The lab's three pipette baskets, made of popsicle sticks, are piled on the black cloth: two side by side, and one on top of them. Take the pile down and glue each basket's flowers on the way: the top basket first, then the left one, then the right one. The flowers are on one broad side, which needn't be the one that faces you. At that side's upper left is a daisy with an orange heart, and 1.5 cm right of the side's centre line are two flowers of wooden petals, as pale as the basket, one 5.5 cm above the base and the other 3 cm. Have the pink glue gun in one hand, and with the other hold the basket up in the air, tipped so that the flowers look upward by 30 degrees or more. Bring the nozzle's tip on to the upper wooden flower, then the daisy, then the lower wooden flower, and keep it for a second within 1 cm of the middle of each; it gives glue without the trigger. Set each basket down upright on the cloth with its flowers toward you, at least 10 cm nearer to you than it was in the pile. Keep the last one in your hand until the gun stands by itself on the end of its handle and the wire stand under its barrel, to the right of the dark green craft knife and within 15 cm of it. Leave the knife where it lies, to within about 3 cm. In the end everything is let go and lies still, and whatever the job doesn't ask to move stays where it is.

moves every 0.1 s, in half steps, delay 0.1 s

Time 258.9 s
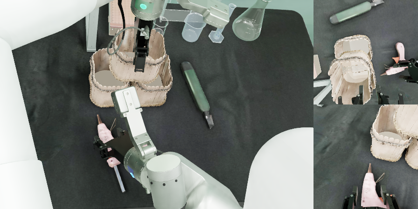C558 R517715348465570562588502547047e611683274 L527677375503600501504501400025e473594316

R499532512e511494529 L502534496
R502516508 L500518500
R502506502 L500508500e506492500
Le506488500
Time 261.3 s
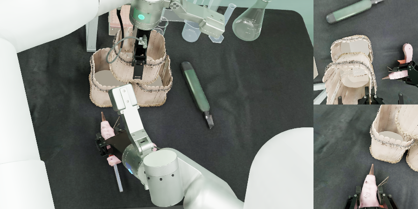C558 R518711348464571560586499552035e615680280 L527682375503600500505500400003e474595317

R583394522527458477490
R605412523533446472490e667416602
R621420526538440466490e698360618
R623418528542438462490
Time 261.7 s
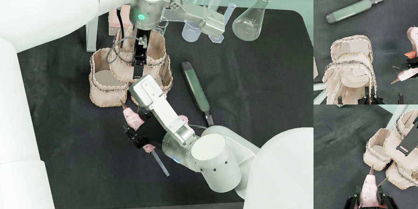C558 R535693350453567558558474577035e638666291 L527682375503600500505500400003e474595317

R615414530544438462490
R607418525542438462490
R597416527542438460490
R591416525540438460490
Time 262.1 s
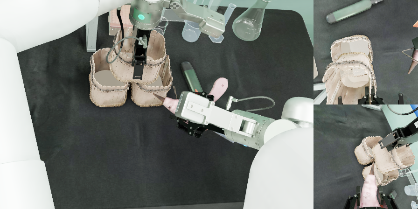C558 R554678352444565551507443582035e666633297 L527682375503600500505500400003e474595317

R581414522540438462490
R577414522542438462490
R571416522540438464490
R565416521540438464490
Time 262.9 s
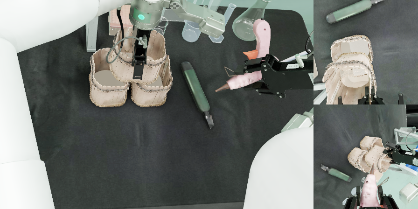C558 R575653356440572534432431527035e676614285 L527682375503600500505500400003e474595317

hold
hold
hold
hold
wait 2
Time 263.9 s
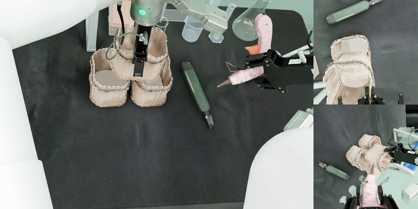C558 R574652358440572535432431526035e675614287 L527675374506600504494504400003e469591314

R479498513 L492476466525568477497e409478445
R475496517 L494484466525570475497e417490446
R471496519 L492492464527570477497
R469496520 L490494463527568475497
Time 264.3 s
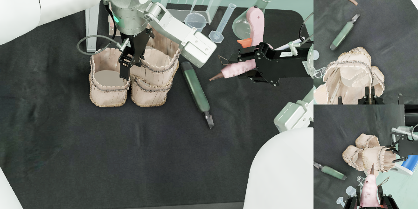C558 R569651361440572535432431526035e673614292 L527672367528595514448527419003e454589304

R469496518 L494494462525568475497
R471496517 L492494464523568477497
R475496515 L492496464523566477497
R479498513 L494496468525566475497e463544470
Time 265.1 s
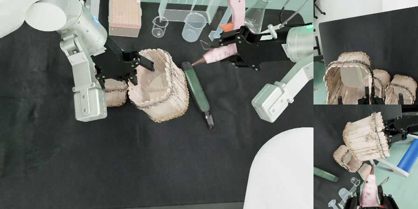C558 R562650366440572535432431525035e667614301 L525670355561579502421561490003e439599293

hold
L500496502
L500496502
hold
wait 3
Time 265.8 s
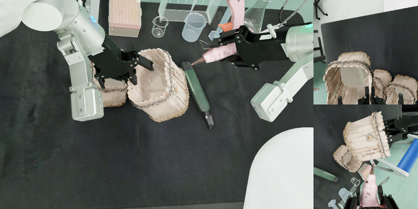C558 R562650366440572535432431526035e667614302 L525669355561579503422561490003e439600293

R486514499
R470528499498498502490
R466532494
R472528497
R484516497
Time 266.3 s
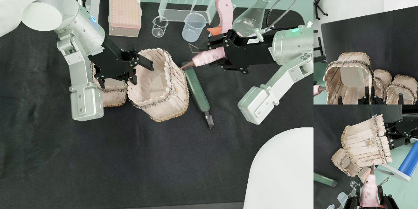C558 R556654366439572534433431526035e665615304 L525669355561579503422561490003e439600293

R494508498
hold
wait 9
R511490489
R521482475
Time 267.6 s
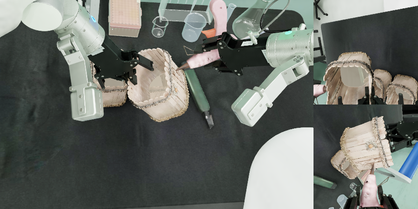C558 R556655365439572534433431526035e665616304 L525669355561579503422561490003e439600293

R514482453
R501490438
R488502451
R483510475
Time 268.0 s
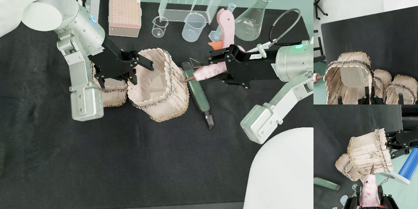C558 R557653356439572534433431526035e668615301 L525669355561579503422561490003e439600293

R488508491
R492504492
R498500496
hold
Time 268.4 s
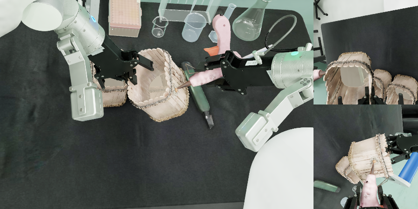C558 R556654354439572534433431526035e668615301 L525669355561579503422561490003e439600293

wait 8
R512496507
R523492513
R528502537
R527514555
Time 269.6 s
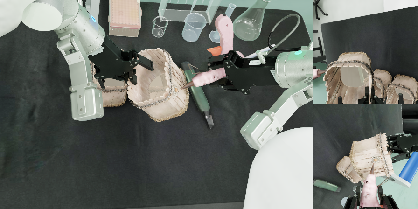C558 R558654357439572533432431525035e668615300 L525669355561579503422561490003e439600293

R519526555
R510530545
R497526526
R489520511
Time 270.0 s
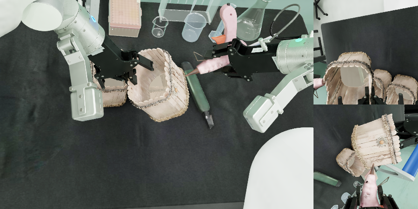C558 R561659366439572534433431526035e668616301 L525669355561579503422561490003e439600293

R490510502
R496504502
hold
hold
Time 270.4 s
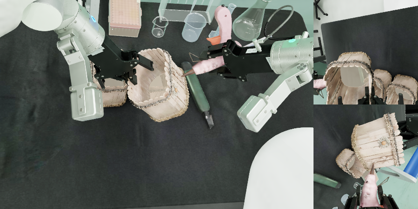C558 R560660366439572534433431526035e667617301 L525669355561579503422561490003e439600293

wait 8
R524486507
R545472514
R589462514 L510508495506518508497
R616462506 L521518489511536515498
R610472505 L541526482515558521498
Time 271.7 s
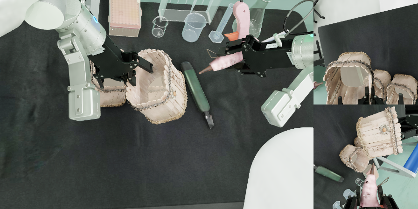C558 R574655367438572532432431525035e671615295 L526671355557582499418557502003e443600297

R586478504 L547534476519570527497
R544486500 L555534477521574527498
R518492503 L555534477519572525498
R502496498 L555534477517574525498
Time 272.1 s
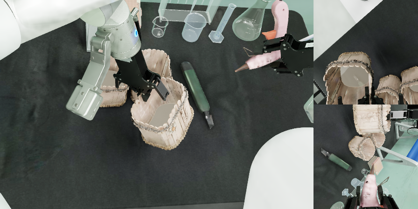C558 R584653368439572534433431526035e675614286 L536678351537592488423538551003e456600308

L545538474520576531498e612428548
L541538478524580535498
L547538474522580533498
L550550470519574529498
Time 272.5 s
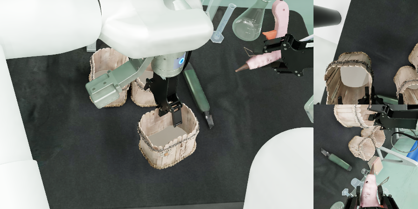C558 R584653367439572534433431526035e676614286 L544685347508599491457512590003e477591316

L547562472519572529498e630462512
L525572481511544519498e594484509
L502574494503516510498
L492562502
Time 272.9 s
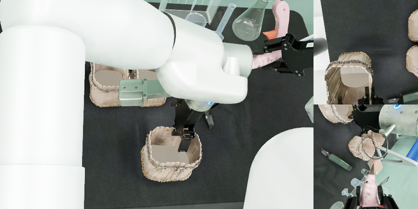C558 R585652367439572534433431526035e676614286 L550698344494600499487501599003e494590319

L498544498
L500522500
L498508500
hold
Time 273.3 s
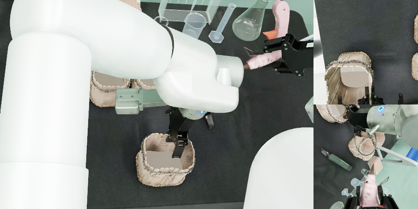C558 R585652367439572534433431526035e676614286 L550704343494600498487501599003e495594320

hold
L500502500502502500523
L500502500502502500523
L500502498500500500517
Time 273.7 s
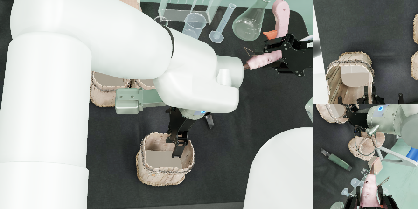C558 R585652367439572534433431526035e676614286 L550704343494600499488501599021e495594320

hold
hold
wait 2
L500480500
L500458500
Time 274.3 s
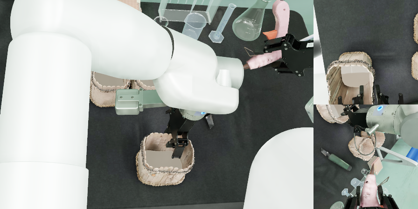C558 R585652367439572534433431526035e676614286 L550703343493600498487501599024e494593320

L498432506494488496500
L493418512490476492500
L483444529481452483500
L474478537473432477500e448508495
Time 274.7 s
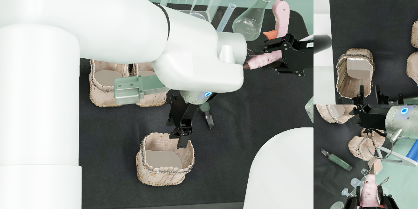C558 R585652367439572534433431526035e676614286 L549690345501599489471511595024e489589318

L464500540467422476500e448520497
L460502542469424478500
L458502542469424476500
L460502538467424476500
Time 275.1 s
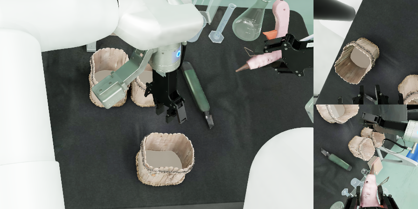C558 R585652367439572534433431526035e676614286 L543689352530592474431540560024e478593317

L458504538467424478500e455516488
L458504538469424480500e459510486
L452506542471424485500
L454504540469424484500
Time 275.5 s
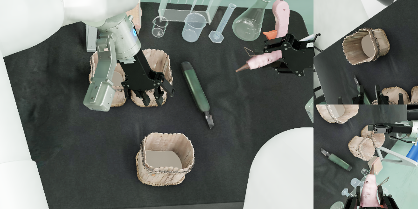C558 R585652367439572534433431526035e676614286 L537689359559578478421561505024e468596315

L454506536469424488500
L454506538468424490500e441508469
L454506532468424492500e430514462
L462500532469422488500
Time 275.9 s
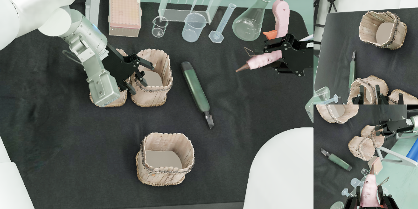C558 R585652367439572534433431526035e676614286 L529690368572570500440561449024e459597310

L465498528466424490500
L460500530466424494500e442508455
L460502530466424498500e440516453
L470492531466424496500
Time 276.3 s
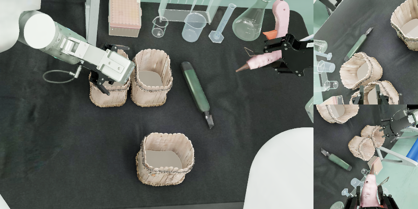C558 R585652367439572534433431526035e676614286 L520690375567570524484546412024e449597302

L473494529466426498500
L470494531466426500500e479510481
L468494532464426502500e487518489
L472492533464426500500
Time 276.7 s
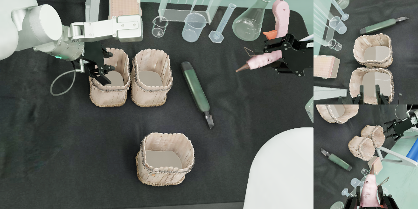C558 R585652367439572534433431526035e676614286 L512690382548579537536521409024e444599299

L472494535466428502500
L472496537466428504500
L476496531474442503500
L485494525480456501500
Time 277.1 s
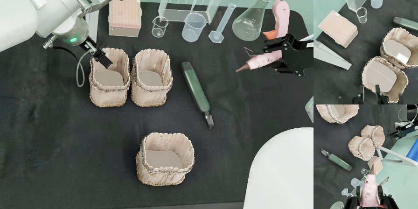C558 R585652367439572534433431526035e676614286 L506690388528589536576502436024e447600301

L491498514490478502500
L502496508e504512504
Le498510500
hold
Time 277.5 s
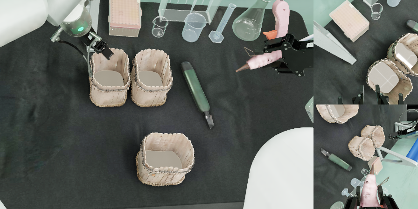C558 R585652367439572534433431526035e676614286 L505690389524591534582500443024e449602304

hold
hold
L502510504
L504522506
L506538508500502500500
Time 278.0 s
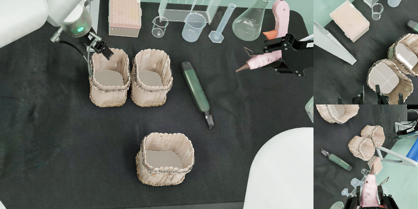C558 R585652367439572534433431526035e676614286 L505691390524591535582500443024e450603304

L508548508
L508552506
L508548504
L506538504
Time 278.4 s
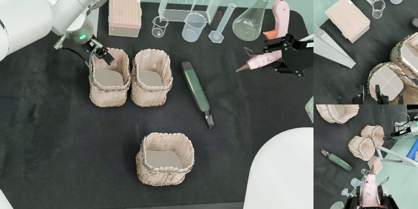C558 R585652367439572534433431526035e676614286 L506700392524591535582500443024e452607307

L504530502
L502516500
L502508498
hold
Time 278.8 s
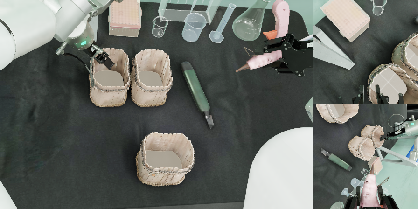C558 R585652367439572534433431526035e676614286 L507704393524591535582500443024e454609308

hold
L502502500500502500476
L500502500500502500476
L500502500500502500487
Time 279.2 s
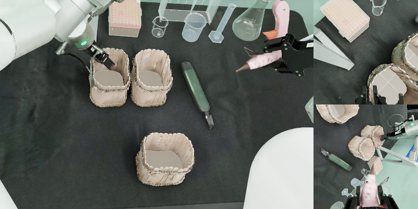C558 R585652367439572534433431526035e676614286 L507704393524591535582500442005e454609308

L500502500500500500495
L500502500500500500495
L500500500500500500495
L500500498
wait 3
R490498500 L498470498
R480498497 L496440496
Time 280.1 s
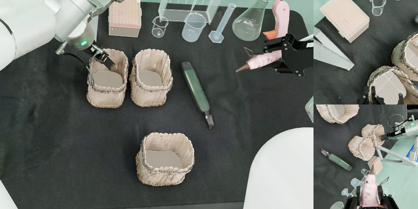C558 R584652367439572534433431526035e675614287 L507703392524591534581500442006e452607306

R462496492 L499396486499508486495
R452496490 L501370472497516472495
R439494487 L518380453492528454495
R433494487 L545402438489540437495
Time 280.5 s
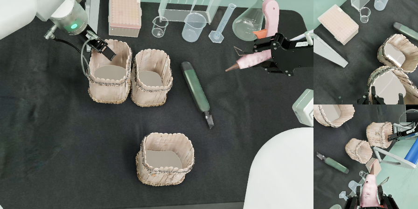C558 R576652366439572534433431527035e673614291 L510682384546585525571482432005e447602302

R437494485 L577428444489536441495e487526489
R445496487 L594444457491530449495e507538512
R458496492 L602454467492524458495
R466496492 L581468478494518470495
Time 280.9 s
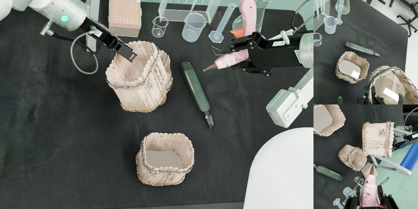C558 R566651364439572534433431526035e670615297 L527670373578563504541454421005e445605300

R482498497 L544480492497510486495
R492500498 L516490501
L500492506
L500492504
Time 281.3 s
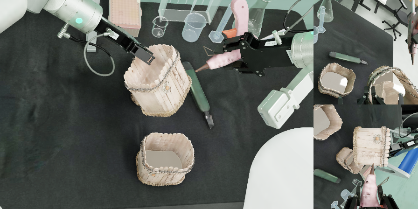C558 R564651363439572533433431526034e669615299 L533669372581558499535451420005e447607303

L500492504
L500492504
L500494502
hold
hold
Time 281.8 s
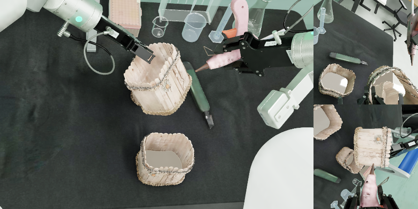C558 R564651363439572534433431526034e669615299 L533668372581558500535451420005e447606303

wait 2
R484512507
R469524512
R467528510
R473524511
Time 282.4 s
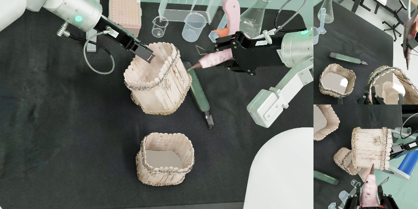C558 R559654365439572534433431525034e667616302 L532668372581558500535451420005e447606303

R486514507
R496508502
hold
hold
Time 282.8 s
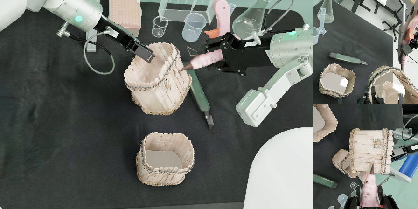C558 R557655366439572534433431525034e666616304 L533668372581558500535451420005e447606303

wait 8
R503492484
R508484468
R488484451
R469488446
R464500460
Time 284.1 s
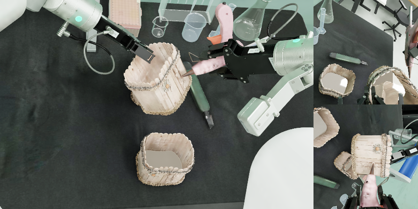C558 R556654358440572535433431527034e666616303 L532668372581558500535451420005e447606303

R469508482
R482508497
R492504498
hold
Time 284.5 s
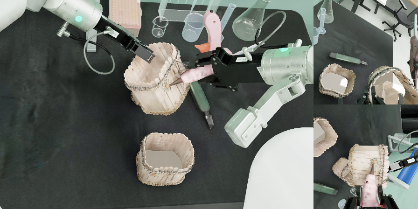C558 R552655356439572534433431526034e665616304 L533668372581558500535451420005e447606303

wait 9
R512496499
R526492499
R541504516
R549516530
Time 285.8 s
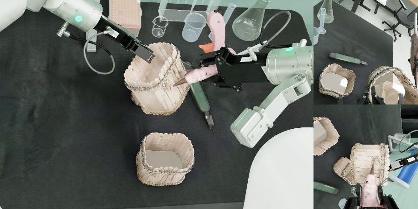C558 R555654357438572533432431525034e667616302 L533668372581558500535451420005e447606303

R544526538
R534530536
R513526525
R499520514
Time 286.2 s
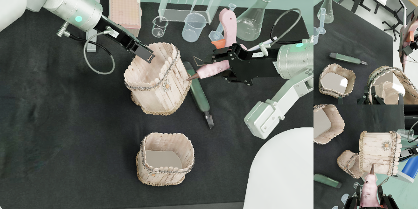C558 R562659363439572534433431525034e668617300 L533668372581558500535451420005e447606303

R494512504
R498506502
hold
hold
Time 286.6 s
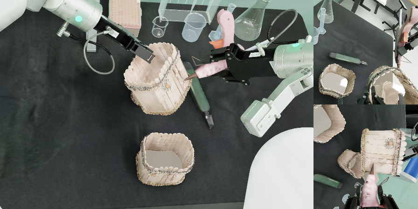C558 R561660364439572534433431526034e668617300 L533668372581558500535451420005e447606303

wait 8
R514490505
R528480509
R531464484 L494514496510512508495
R524456457 L489528489517524517495
R511464448 L485546481527542529495
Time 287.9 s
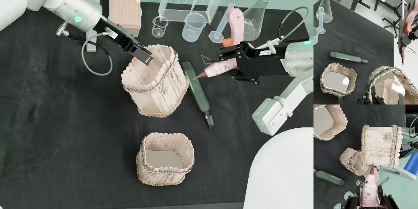C558 R565655360439572533433431526034e670616296 L531670371578563497530458414005e449605304

R504476456 L479560475532554538495
R501488474 L477564473536558540495
R500494492 L475564475536558542495
L479574473532554538495
